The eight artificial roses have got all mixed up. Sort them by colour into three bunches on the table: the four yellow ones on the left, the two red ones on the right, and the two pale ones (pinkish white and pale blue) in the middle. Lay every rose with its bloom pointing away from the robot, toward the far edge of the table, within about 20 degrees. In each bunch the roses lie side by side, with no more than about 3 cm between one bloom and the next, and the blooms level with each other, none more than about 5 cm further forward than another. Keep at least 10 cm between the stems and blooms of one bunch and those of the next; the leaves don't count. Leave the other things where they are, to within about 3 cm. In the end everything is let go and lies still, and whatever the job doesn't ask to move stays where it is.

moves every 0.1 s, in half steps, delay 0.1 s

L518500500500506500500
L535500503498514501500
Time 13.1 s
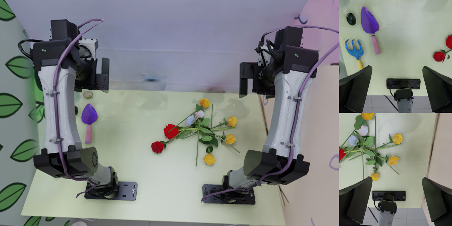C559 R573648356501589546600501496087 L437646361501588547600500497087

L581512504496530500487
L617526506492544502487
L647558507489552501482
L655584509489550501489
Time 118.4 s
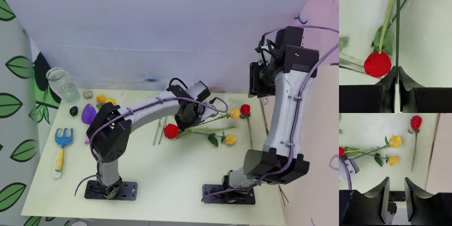C559 R573648357500589546600502496026 L518699348528596509535498406004

L498458501505500493497
L498458501505500493497
L500458500506500495497
L497458499506500495497
L498458501505500493497
L498458501505500493497
L498458501506500495497
L497458499506500495497
L498458501505500493497
L498458501505500493497
L498458501506500495497
L479458497505496493497
L458458497505490493497
L407460493505478493497
L367464493505464493497
L338468499507448492497
L335470501509440491497
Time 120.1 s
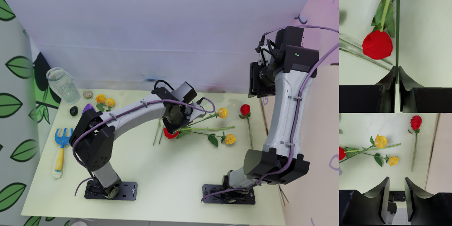C559 R573648357500589546600502496026 L503697345527596511543498410004

L334474499512428492497
L331480498510420493497
L327482495509410495497
L323484491506402499497
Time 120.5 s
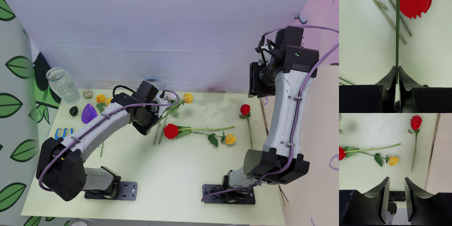C559 R573648357500589546600502496026 L476695345525594524572498431004

L334494483504404503497
L348504478502408504497
L379534478499424503497
L404560479501438502497
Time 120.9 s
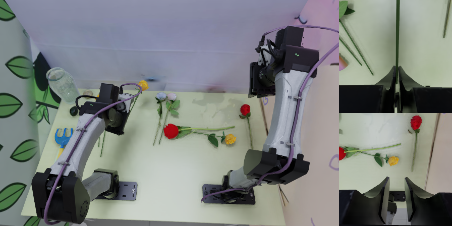C559 R573648357500589546600502496026 L451696344512593535596498473004

L441582489504460503497
L461588506511474504497
L473574522516484505497
L473562531519488506497
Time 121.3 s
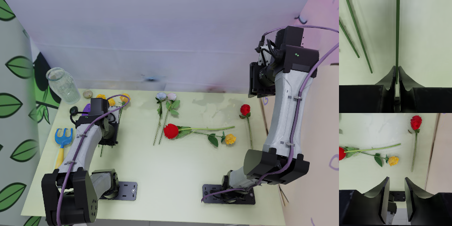C559 R573648357500589546600502496026 L442712337506595530600497492004

L475538535519490506497
L475522535519490506497
L475504530516492505497
L500500500500500500497
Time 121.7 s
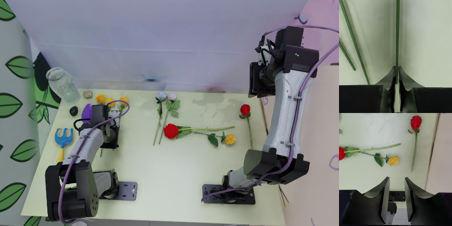C559 R573648357500589546600502496026 L441719339505594533600497494004

L500500500
L501498497
L498496496
L498494496
L498492496
L498490496
L498490496
L498484496
L498478496
L494472501501498502497
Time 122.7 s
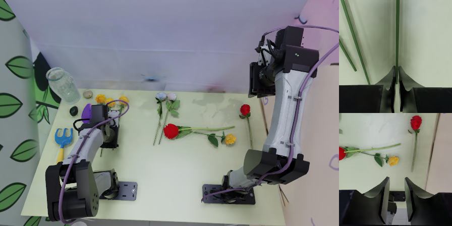C559 R573648357500589546600502496026 L441719339505594533600497494004

L488464508
L484466517504496504497
L481470521507496505497
L479478517505494506497
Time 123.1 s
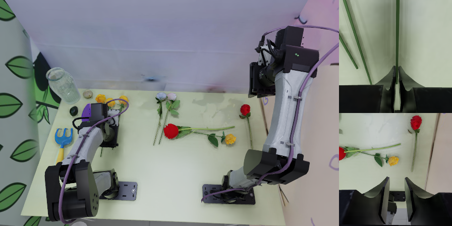C559 R573648357500589546600502496026 L441718339505594533600497494004

L478488513505494506497
L479492515505494506497
L479492517507494505497
L482492518507494505497
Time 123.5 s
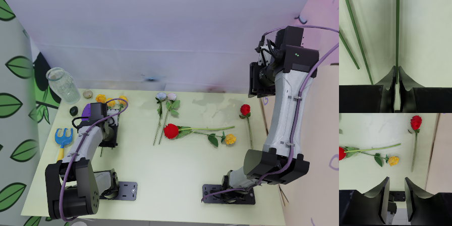C559 R573648357500589546600502496026 L440718339505595532600497495004

L481494516508496507497
L483492515507496505497
L484492513507496505497
L485492510505496506497
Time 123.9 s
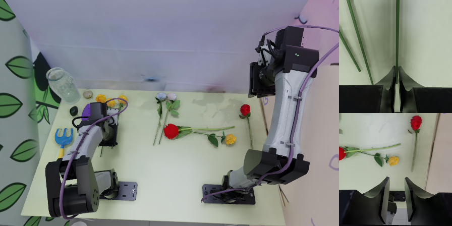C559 R573648357500589546600502496026 L440719340504594533600497495004

L484492508505496506497
L486492507505496506497
L486492507505496506497
L486492507505496506497
L486492507505496506497
L486492507505496506497
L486492507504496504497
L489492505504496504497
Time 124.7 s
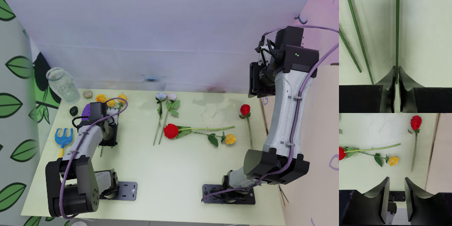C559 R573648357500589546600502496026 L440718341504594533600498495004

L491492505
L494492505
L496492504
L496492504
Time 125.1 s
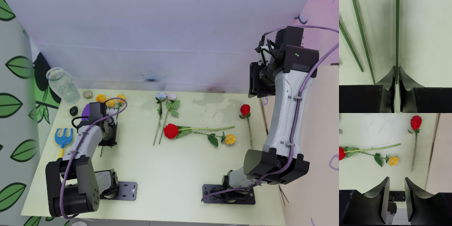C559 R573648357500589546600502496026 L439718341503594534600499496004

L496492504
L496492504
L496492504
L496492504
L497494504
L497496504
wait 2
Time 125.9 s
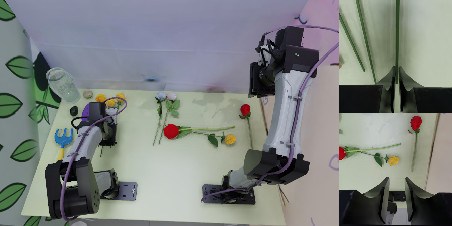C559 R573648357500589546600502496026 L438718341502594535600499496004

hold
L499498503500500500523
L499498503500500500523
L499498503500500500518
hold
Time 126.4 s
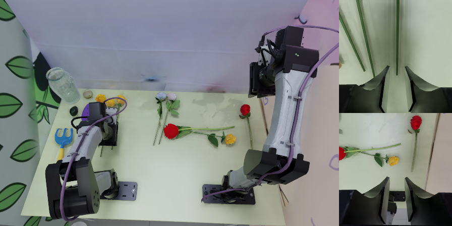C559 R573648357500589546600502496026 L438718341502594535600499496025

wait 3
R496500500500490500500 L501484502
R489500501497480499500 L501468502
R474508502496452500500 L499428503
R461516502493428499500 L501398497
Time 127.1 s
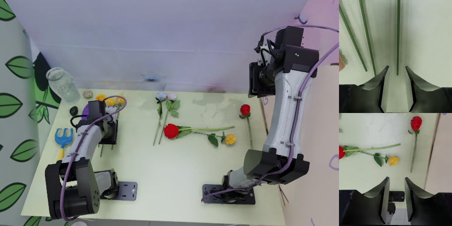C559 R573648357499588547600501500026 L438715343502593537600500496026

R447546502490404498500 L500374518502500499500
R437574505486390498500 L499370534504500498500
R434608502485384496500 L500374545503498496500
R436620506487382497500 L500382549501498497500
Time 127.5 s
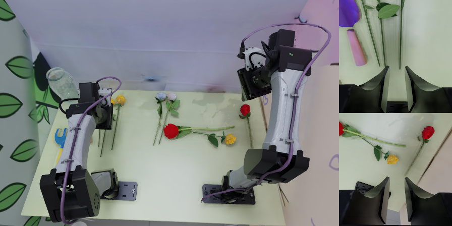C559 R566654356483591539591500541026 L437692353500588547600502496026

R439624513494380496500 L502386530496498496500
R439616522501380497500 L505386513493498495500
R443620524503384496500 L509388491488498495500
R446624523503390496500 L511394477484498495500
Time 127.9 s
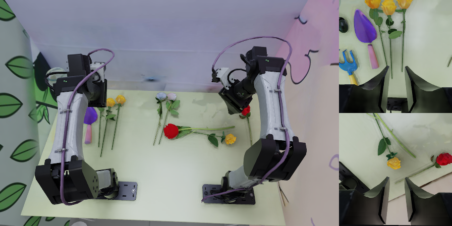C559 R557672355469593517555503584026 L435669364499585553600503497026

R454626519503404496500 L512428465481498494500
R459624516504418498500 L512458462479498495500
R469614514503438501500 L512496462477498494500
R478604513503456501500 L511512472479498495500
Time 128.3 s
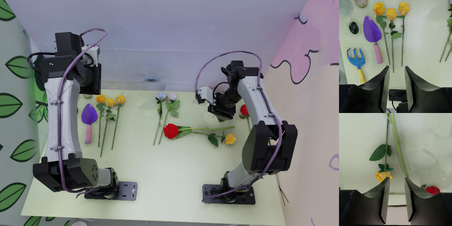C559 R551691356467594502512502599026 L435653363499584554600503497026

R486578512503472501500 L510518479484498495500
R488560508501482502500 L510514484488498495500
R491538505499488503500 L510512488491498496500
R493528499496492502500 L510510488491498496500
